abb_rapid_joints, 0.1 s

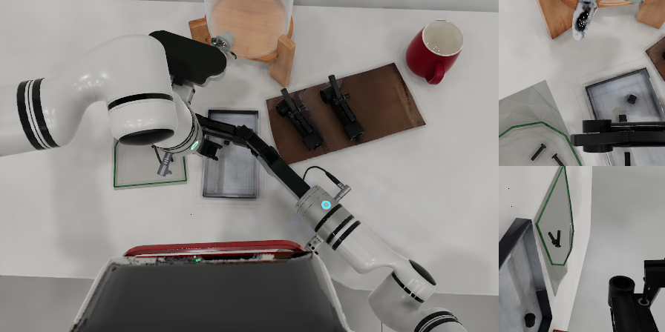R joints -8 125 -118 -53 152 44 -252, 360 -15 119, 75 65 -11, 0 16 99, 30. L joints -66 -98 138 90 -58 -83 -59, 338 66 131, 19 -4 -98, -34 -94 -3, 7. Camera 105 -15 796, 29 0 -96, -1 -100 0
T_ROB_R: MoveAbsJ [-7.8,124.7,-117.5,-53.0,152.0,44.5,-251.6], vmax, fine, tool0;
T_ROB_R: g_MoveTo 29.9;
T_ROB_L: MoveAbsJ [-66.1,-97.6,137.6,90.4,-57.5,-82.6,-59.4], vmax, fine, tool0;
T_ROB_L: g_MoveTo 7.0;

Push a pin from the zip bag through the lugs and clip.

T_ROB_R: g_MoveTo 0.0;
T_ROB_L: MoveAbsJ [-66.3,-97.7,137.4,89.5,-57.7,-82.3,-58.8], vmax, fine, tool0;
T_ROB_L: g_MoveTo 0.0;
